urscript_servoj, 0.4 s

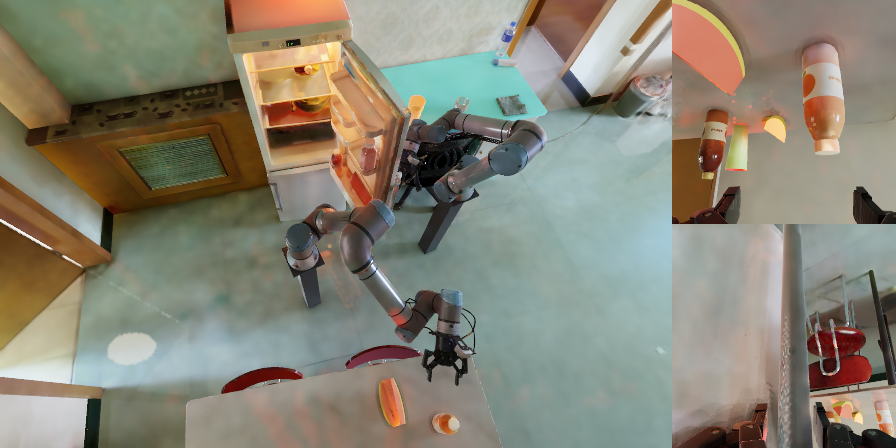R joints 106 -113 141 -83 -39 -131, 66 -74 179, -57 65 -50, -76 -65 0, 40. L joints 293 -51 88 -180 -139 30, -749 216 237, -77 50 -38, -55 -84 0, 88. Camera -668 588 1579, 42 -20 -88, -43 -90 0
servoj([1.8573, -1.9636, 2.4530, -1.4441, -0.6756, -2.2927]) # right
rq_move(140) # right
servoj([5.1058, -0.8842, 1.5280, -3.1421, -2.4264, 0.5304]) # left
rq_move(0) # left

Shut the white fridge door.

servoj([1.9012, -1.9594, 2.4704, -1.5490, -0.6350, -2.1880]) # right
rq_move(138) # right
servoj([5.0791, -0.9609, 1.6118, -3.1485, -2.4043, 0.5257]) # left
